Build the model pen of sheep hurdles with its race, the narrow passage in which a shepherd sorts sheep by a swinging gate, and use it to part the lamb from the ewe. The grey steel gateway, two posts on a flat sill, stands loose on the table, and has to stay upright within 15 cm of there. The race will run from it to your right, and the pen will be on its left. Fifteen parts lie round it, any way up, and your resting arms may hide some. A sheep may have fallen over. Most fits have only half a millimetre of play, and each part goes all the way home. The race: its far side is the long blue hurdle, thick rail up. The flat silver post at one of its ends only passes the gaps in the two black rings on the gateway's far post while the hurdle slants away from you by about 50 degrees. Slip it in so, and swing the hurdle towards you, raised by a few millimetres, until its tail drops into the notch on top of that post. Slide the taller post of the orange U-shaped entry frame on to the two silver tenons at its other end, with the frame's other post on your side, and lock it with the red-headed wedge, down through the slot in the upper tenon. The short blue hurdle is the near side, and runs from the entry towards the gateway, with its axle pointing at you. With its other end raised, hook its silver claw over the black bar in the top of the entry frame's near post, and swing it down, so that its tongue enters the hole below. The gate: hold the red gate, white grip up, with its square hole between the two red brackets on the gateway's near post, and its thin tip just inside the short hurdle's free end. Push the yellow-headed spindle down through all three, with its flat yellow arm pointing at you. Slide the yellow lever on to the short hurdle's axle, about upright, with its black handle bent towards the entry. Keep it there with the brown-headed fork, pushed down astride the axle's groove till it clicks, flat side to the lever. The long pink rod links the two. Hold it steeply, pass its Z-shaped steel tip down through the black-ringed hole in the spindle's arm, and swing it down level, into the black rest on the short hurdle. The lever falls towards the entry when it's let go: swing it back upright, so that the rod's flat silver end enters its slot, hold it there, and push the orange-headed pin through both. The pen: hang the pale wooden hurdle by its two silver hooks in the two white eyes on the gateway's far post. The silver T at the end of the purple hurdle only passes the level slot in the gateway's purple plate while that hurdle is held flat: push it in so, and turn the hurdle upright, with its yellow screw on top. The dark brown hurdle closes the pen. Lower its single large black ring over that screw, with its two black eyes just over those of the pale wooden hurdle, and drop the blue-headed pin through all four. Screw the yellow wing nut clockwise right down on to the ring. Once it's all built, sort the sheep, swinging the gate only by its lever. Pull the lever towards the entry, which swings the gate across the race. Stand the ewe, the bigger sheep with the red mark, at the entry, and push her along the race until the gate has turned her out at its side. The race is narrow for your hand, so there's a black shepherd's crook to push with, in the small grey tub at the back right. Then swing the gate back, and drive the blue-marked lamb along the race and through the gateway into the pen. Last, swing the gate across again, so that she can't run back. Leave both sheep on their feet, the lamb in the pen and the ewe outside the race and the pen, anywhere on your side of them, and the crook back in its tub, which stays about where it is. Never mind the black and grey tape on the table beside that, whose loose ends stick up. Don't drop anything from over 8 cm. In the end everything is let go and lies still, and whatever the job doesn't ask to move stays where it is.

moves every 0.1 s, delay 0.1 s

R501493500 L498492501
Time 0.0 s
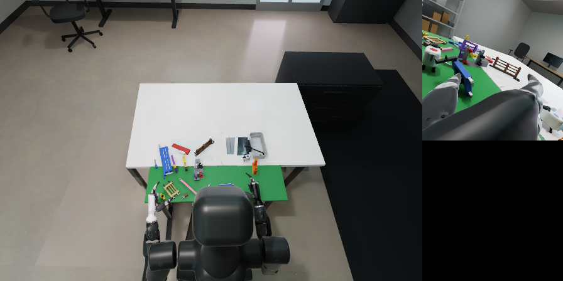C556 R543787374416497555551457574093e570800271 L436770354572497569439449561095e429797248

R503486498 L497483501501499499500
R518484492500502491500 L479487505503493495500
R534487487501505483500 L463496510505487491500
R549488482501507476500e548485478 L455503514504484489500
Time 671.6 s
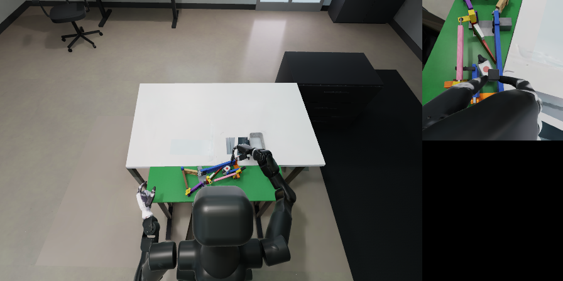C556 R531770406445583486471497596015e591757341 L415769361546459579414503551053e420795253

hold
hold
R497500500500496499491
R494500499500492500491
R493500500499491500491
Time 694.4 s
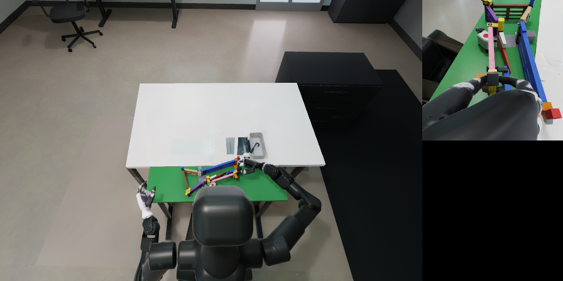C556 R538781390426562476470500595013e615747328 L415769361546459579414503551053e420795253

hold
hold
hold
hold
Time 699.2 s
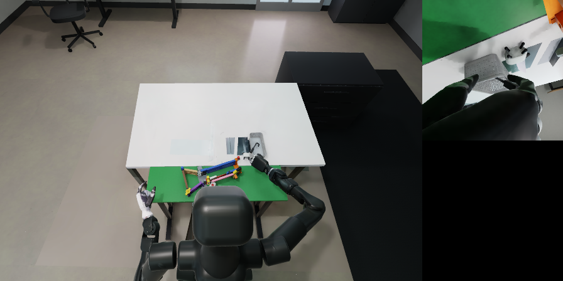C556 R569794413509565576406480528043e617747325 L415769361546459579414503551054e420795253

R484518507516492487500
R481517507515492488500
R479513507513494489500e481528501
R477511506510495491500e481529499
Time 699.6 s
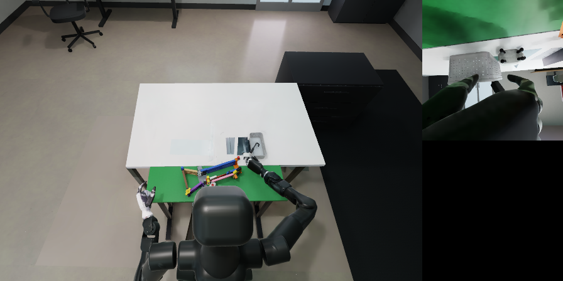C556 R565798418511541590401495514043e611754327 L415769361546459579414503551054e420795253

R483512507505498497500
R490514508
R495508505
R497502502e495507499
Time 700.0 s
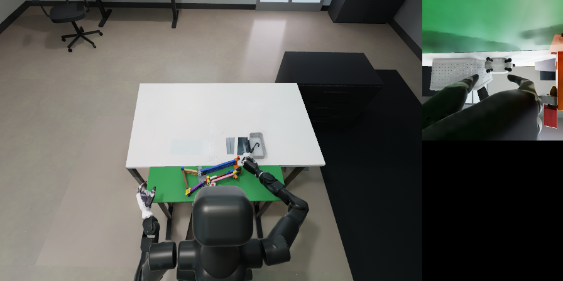C556 R560802420511535593401499512043e605761328 L415769361546459579414503551054e420795253

R497500500e498506497
R498501499
R498505497
R499503497
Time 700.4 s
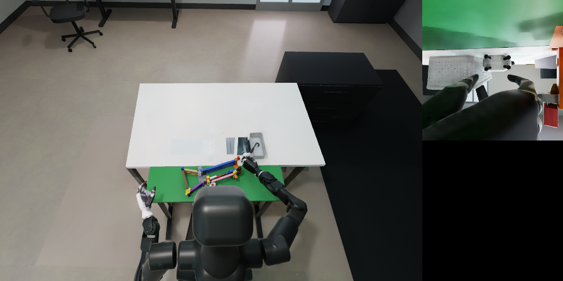C556 R559801422511534593401498512043e604762328 L415769361546459579414503551054e420795253

R499502498
hold
hold
hold
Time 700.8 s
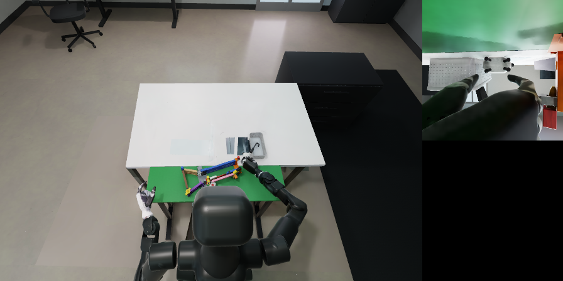C556 R559802421511534593401499512043e604763328 L415769361546459579414503551054e420795253

hold
R499501503500499501506
R499503506500500501506
R500502507500501500505
R499502507
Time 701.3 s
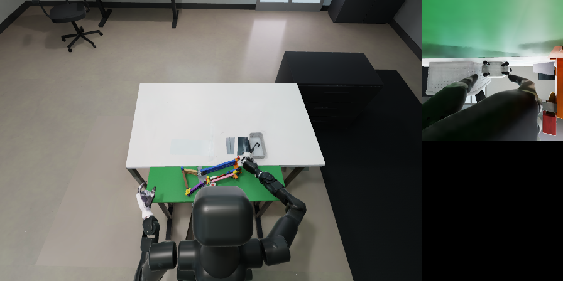C556 R559804421510535593401499511046e603764328 L415769361546459579414503551054e420795253

R499501508e490511500
R499500508e489512499
R499503507
R500508505
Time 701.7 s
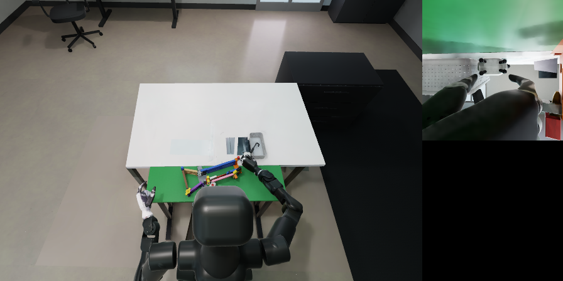C556 R559803425510534594401499511046e600766329 L415769361546459579414503551054e420795253

R500505505
R499502506
R499501507
R498500508e488507503
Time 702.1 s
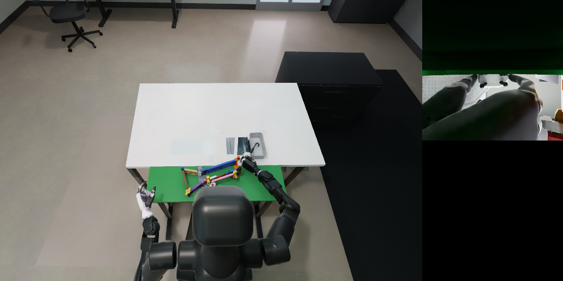C556 R559808425510536593401499511046e597768329 L415769361546459579414503551054e420795253

R498498506501500501460e491506501
R499499503500501502460
R500501500499500501460
R502500501500500500460
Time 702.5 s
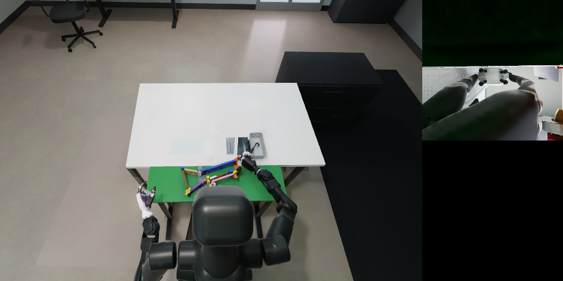C556 R558806428509534594401499510046e594769330 L415769361546459579414503551054e420795253

R502500501500501500461
R502500501
hold
hold
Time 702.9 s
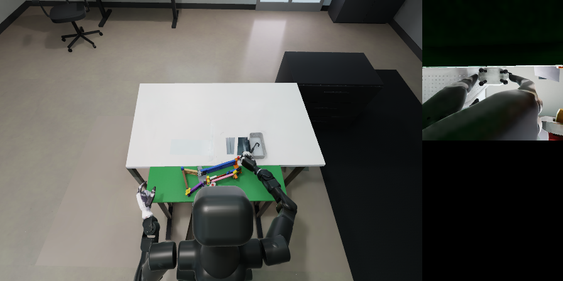C556 R558806428509534594401499511046e595769330 L415769361546459579414503551054e420795253

hold
R501496496
R503491493
R503491489
R506492489
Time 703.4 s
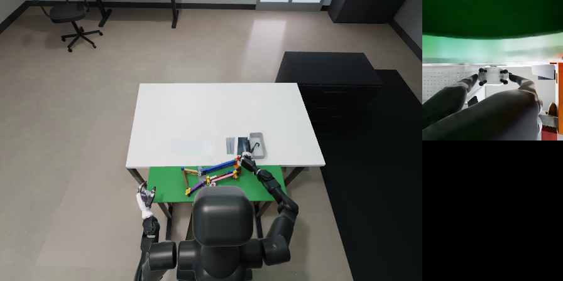C556 R557805426509535593401498510046e596769329 L415769361546459579414503551054e420795253

R505495490
R503496494
R503496495e503505492
R502495494e503506491
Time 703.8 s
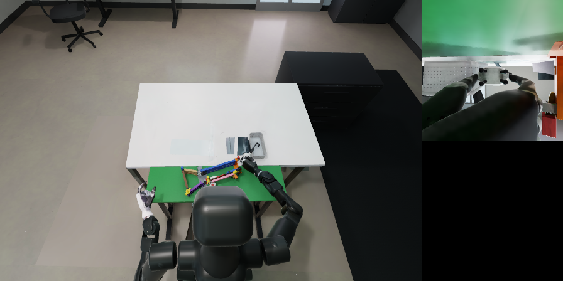C556 R559803423509535593401499510046e600768326 L415769361546459579414503551054e420795253

R502496493
R501498492
R503497494
R502497497
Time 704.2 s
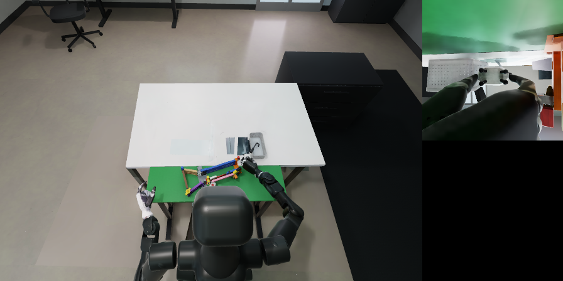C556 R559802420509535593401498511046e602770323 L415769361546459579414503551054e420795253

R502498499
R501498500
hold
hold
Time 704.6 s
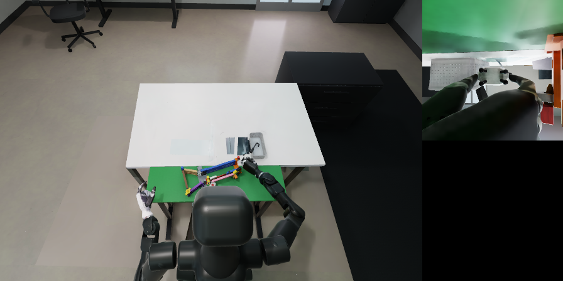C556 R559802420509535593401498511045e603770322 L415769361546459579414503551054e420795253

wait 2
R513500492500505500490
R526499485500508500490
R521502486499505500490
R523504482498508500490
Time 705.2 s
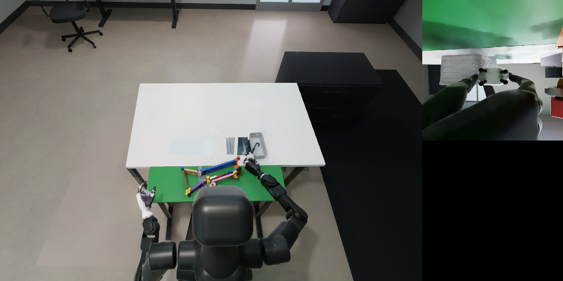C556 R564801417515534593401498517045e606770319 L415769361546459579414503551054e420795253

R525502477499511500490
R518502479499508500490
R516504473499511499490
R514502467499515499490
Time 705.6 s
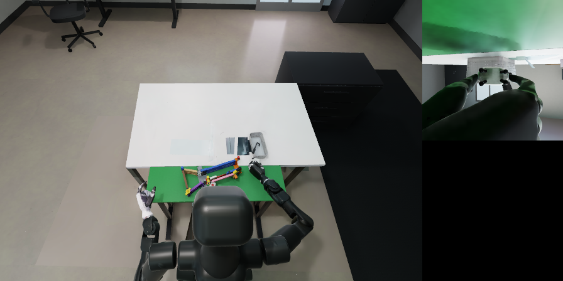C556 R573801410528534590405499530045e611770311 L415769361546459579414503551054e420795253

R507502471499510500490
R499505470498511501490
R495503467499516500490
R483501463500516501490
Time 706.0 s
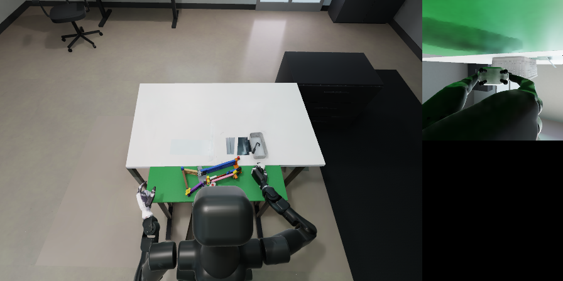C556 R577800400547533582413501549045e612773303 L415769361546459579414503551054e420795253

R474505462499514502490
R477505474498508502490
R472505479498507502490
R472502481499509501490
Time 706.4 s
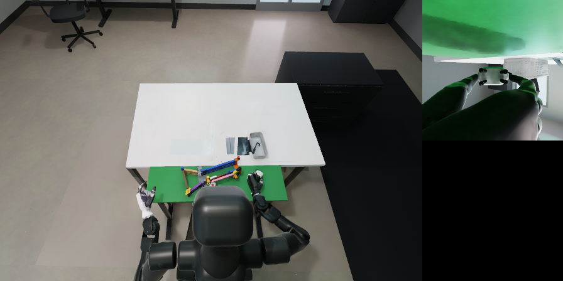C556 R571800389559534573422501563045e607781298 L415769361546459579414503551054e420795253

R469501484500507502490
R470503487500504502490
R475503490499503502490e481509507
R479503492499503501490e485506509
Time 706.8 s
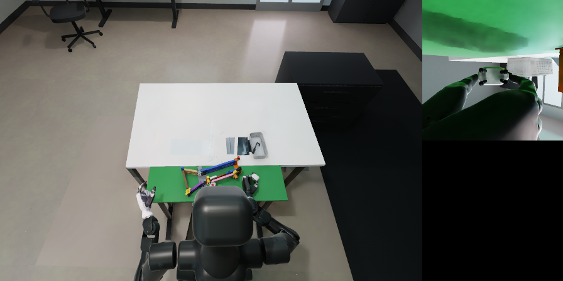C556 R564800383568533565431501572045e597788298 L415769361546459579414503551054e420795253

R482501495
R485499497501501501490
R489500497
R492503499
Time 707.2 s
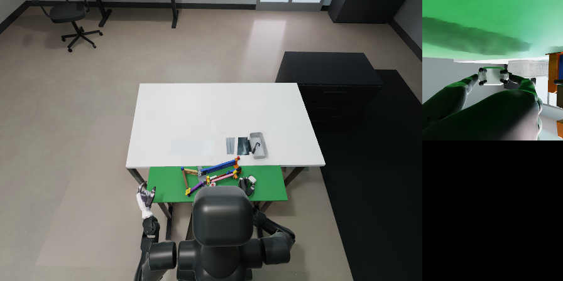C556 R559801380571533562434502575045e592790299 L415769361546459579414503551054e420795253

R495506500
R496508500
R497509500
R497507500
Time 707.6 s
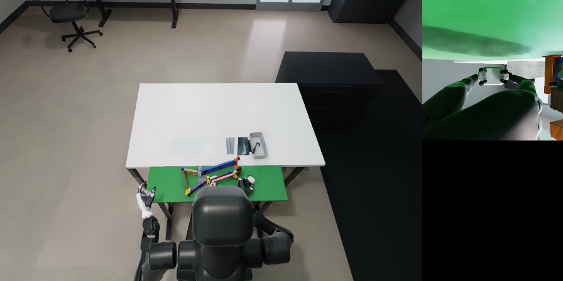C556 R557802380571533562434501575045e591791299 L415769361546459579414503551054e420795253

R497505500
R497502500
R497501500
R498501500
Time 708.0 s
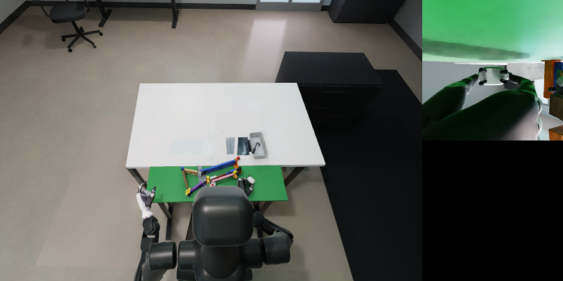C556 R557803380571533562434501575045e590791299 L415769361546459579414503551054e420795253

R497500500
hold
hold
hold
hold
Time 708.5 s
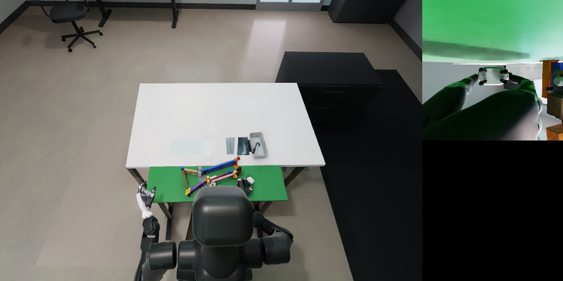C556 R557803380571534562434501575045e590791299 L415769361546459579414503551054e420795253

R500502500502499500490
R499505499503499500490
R499508498503499499490
R499509498503499499490
R499508498
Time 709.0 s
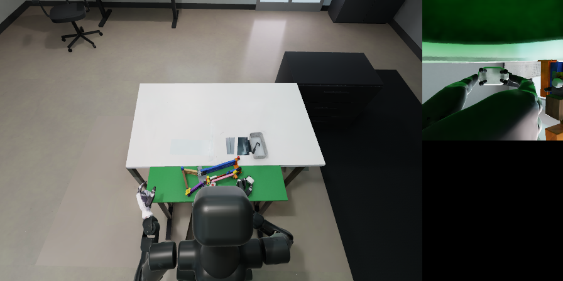C556 R556804380570530565433498574045e590791298 L415769361546459579414503551054e420795253

R500506498
R500504499e503498504
R500503500e503497505
R501504500
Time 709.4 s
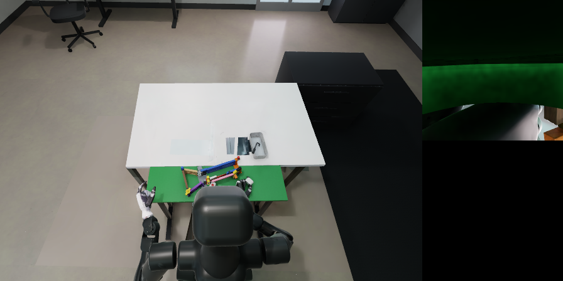C556 R555806379569529566432496573045e590792297 L415769361546459579414503551054e420795253

R502505500
R502506500
R500500500500500500490
R500500500
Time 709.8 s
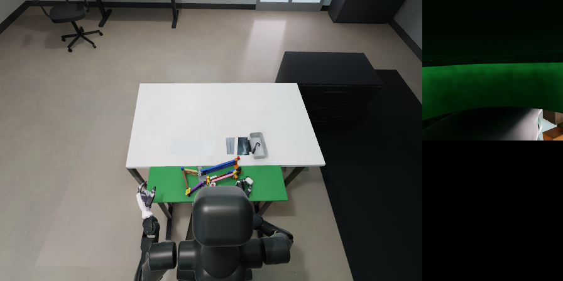C556 R555806380569529566432496573045e590791298 L415769361546459579414503551054e420795253

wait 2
R500501500500500500520
R500501500500500500520
R500501500499500500516
R501501500499500500505
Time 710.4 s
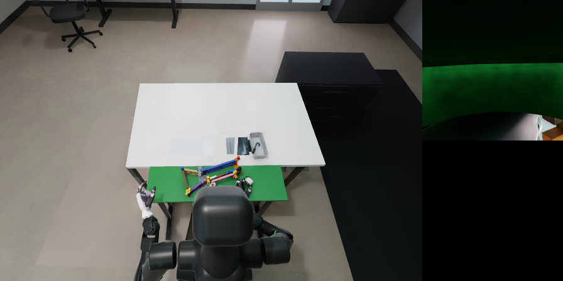C556 R555806380569529566432496573052e590791298 L415769361546459579414503551054e420795253

hold
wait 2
R496495495
R492489491
R488485489
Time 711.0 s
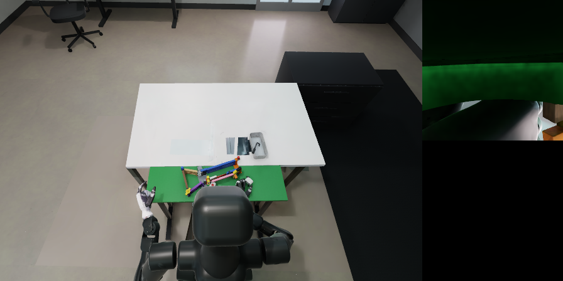C556 R555806379569529566432496573053e590791298 L415769361546459579414503551054e420795253

R488485489
R491490493
R496496498
hold
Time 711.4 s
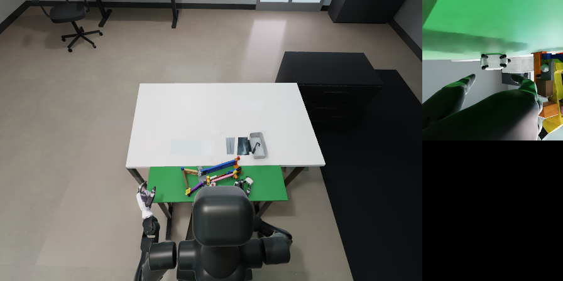C556 R551801376569530566432496573053e589792298 L415769361546459579414503551054e420795253

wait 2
R502500500497500502496
R503499502495500505500
R503497503494500507500
R504496503494500507500
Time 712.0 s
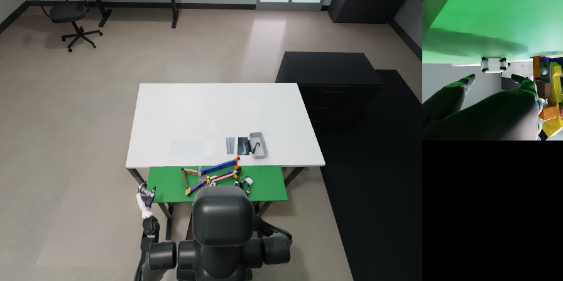C556 R551802375567537565431497573053e589792298 L415769361546459579414503551054e420795253

R504494504492500509500
R504494504491500510500
R505491506490500513500e507493511
R505492506487500514500
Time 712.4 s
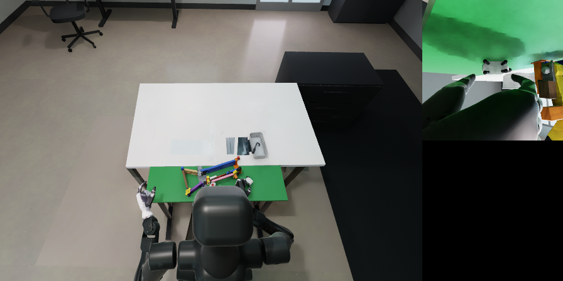C556 R552802376562552559432498573053e591790300 L415769361546459579414503551054e420795253

R508489508487500515500
R507488509488500515500
R510488510488501515500e524474524
R509490510487500516500e528469525
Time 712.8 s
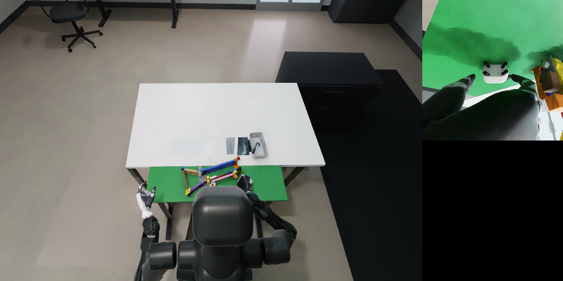C556 R553802376547576545431499572053e594786305 L415769361546459579414503551054e420795253

R512488512487500515500
R512487513486500515500
R511488513485501516500e525467517
R512489513485501517500e525465515
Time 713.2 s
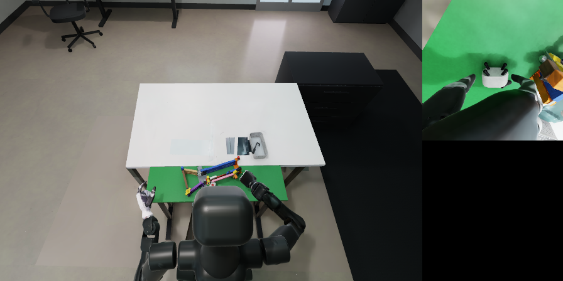C556 R553800378522595522429500570053e604775313 L415769361546459579414503551054e420795253

R516489513485501516500
R515491513485501516500
R512492512486501515500
R509493510487501514500e510476512
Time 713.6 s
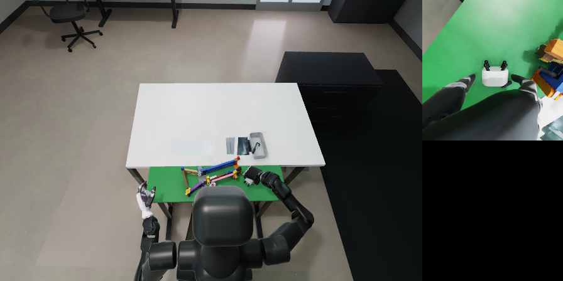C556 R556798380498600498428500570053e611765317 L415769361546459579414503551054e420795253

R508494509489501511500e510476511
R511496508490501508500
R507496507491501508500
R503496506492500509500
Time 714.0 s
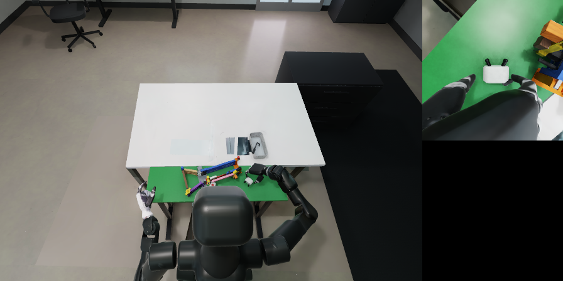C556 R559797382482596481429500570053e613759321 L415769361546459579414503551054e420795253

R501503504496500506500e501491506
R500510503e503493502
R500508499
hold
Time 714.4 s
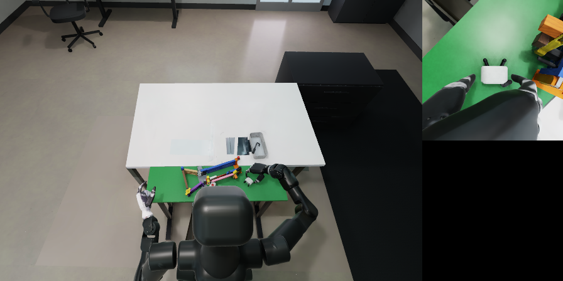C556 R559799383475594476429499570053e613757323 L415769361546459579414503551054e420795253

R501498501
R500498502
R500499501
hold
hold
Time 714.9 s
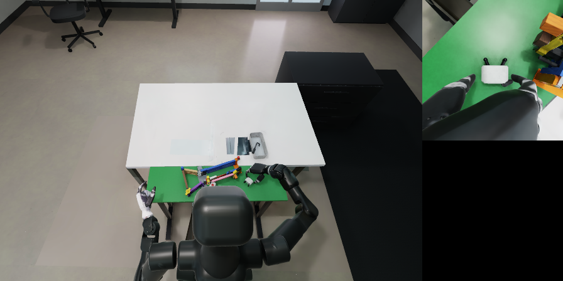C556 R559799383475594476429499570053e613757323 L415769361546459579414503551054e420795253

hold
R499503500
R498505500
R498507499499501500500
R499507499
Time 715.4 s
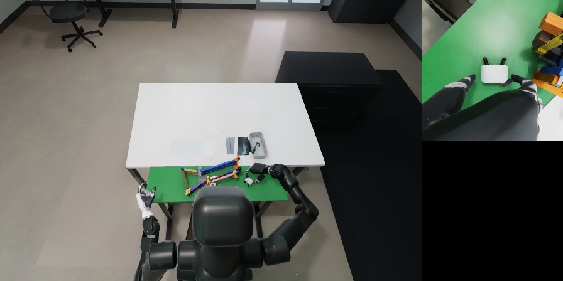C556 R559799383475594477429499570053e613757323 L415769361546459579414503551054e420795253

R499508499e503494501
R499510498e504492501
R500508497
R501504501
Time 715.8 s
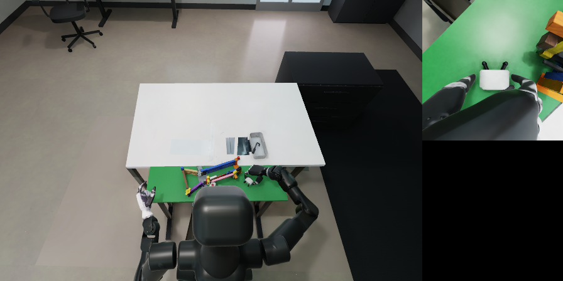C556 R558803382475594475429499570053e614756323 L415769361546459579414503551054e420795253

R499505501
R499506500
R499508499e502495501
R498509499e502495502
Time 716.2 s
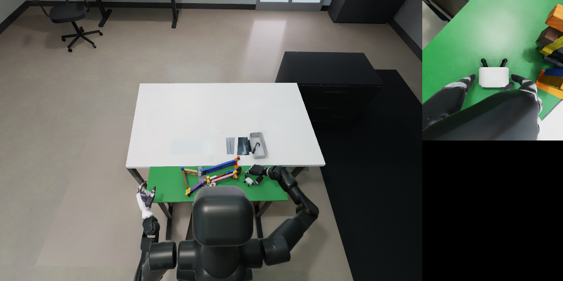C556 R558804382475594476429499571053e614756323 L415769361546459579414503551054e420795253

R500507498
R501501501500501500460
R501500501500501500460
R500500501500501500460
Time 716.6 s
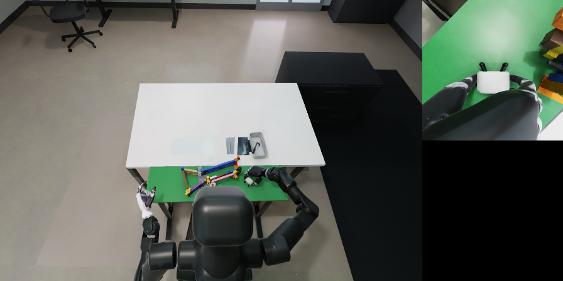C556 R557806382475594476429499570046e614755323 L415769361546459579414503551054e420795253

R500500501500501500460
R500501500500501500460
hold
hold
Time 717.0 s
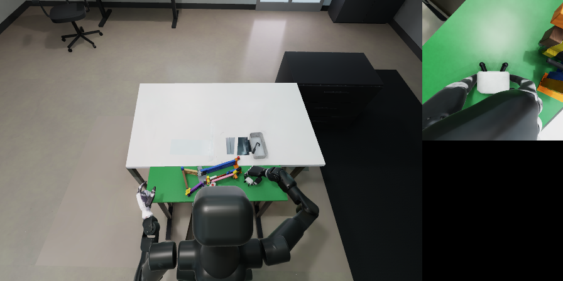C556 R557806382475594476430499571046e614755323 L415769361546459579414503551054e420795253

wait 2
R500491500
R500482500
R501480504505496498490
R501480510512494497490
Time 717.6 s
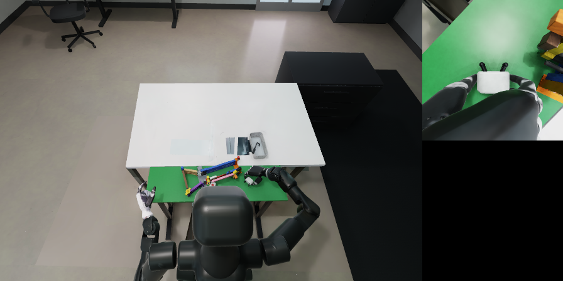C556 R557803382475594476429499571046e615754323 L415769361546459579414503551054e420795253

R501484513518490496490
R501487514521488495490e507484501
R501490514522487494490e507483502
R502491515523486493490
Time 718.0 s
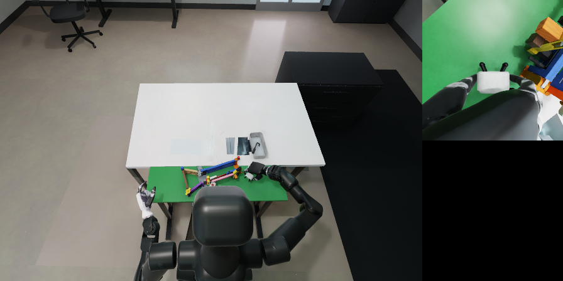C556 R557798387482598498421487559046e617750323 L415769361546459579414503551054e420795253

R501491516523486494490
R500494514522487495490
R500496514522487494490
R499498514522487495490
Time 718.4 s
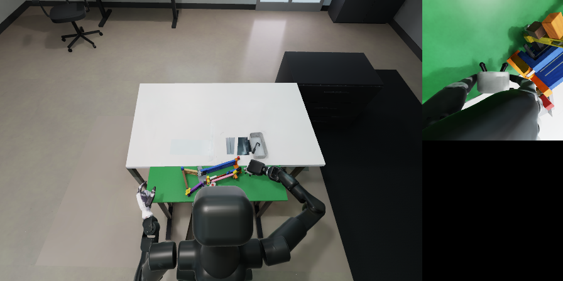C556 R557795394488595529410477537046e618747324 L415769361546459579414503551054e420795253

R499501513522487495490e501493503
R501504512521488494490e500491505
R502503513521487493490
R502497518523488494490
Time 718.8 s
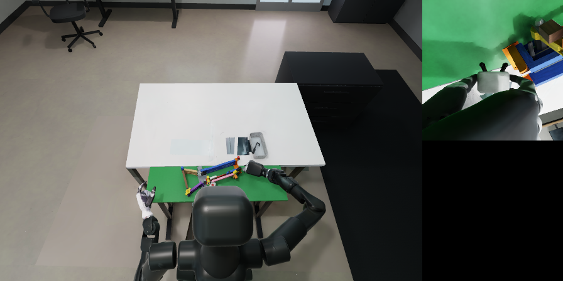C556 R557796399486582555403476510046e618746324 L415769361546459579414503551054e420795253

R501501518523488494490
R499504515522488495490
R499506516521488495490
R500507516521489495490
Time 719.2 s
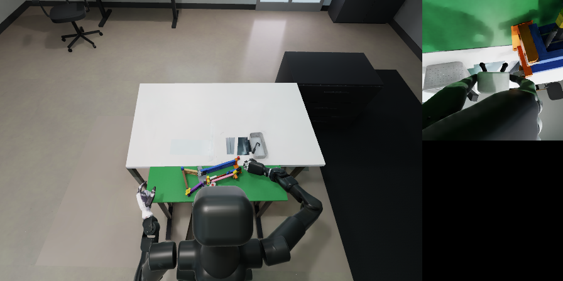C556 R558794406479560577402485486046e615749326 L415769361546459579414503551054e420795253

R499508514518490496490
R498509512515492497490
R498511510513494497490
R498511509511494497490
